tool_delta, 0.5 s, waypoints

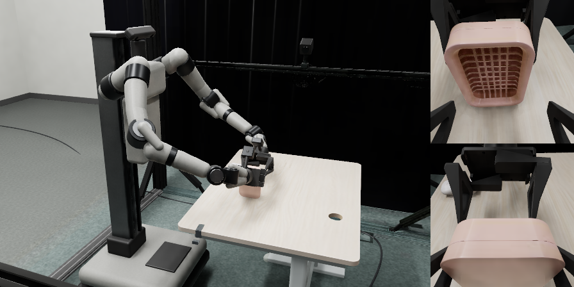R 139 631 1373, 33 35 88, 94 0 -35, 86. L 153 648 1433, -36 37 -85, -92 1 39, 90. Camera 724, 0 34 94, 100 0 0

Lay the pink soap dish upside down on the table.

R511500504501460499493 L491522457477479531501
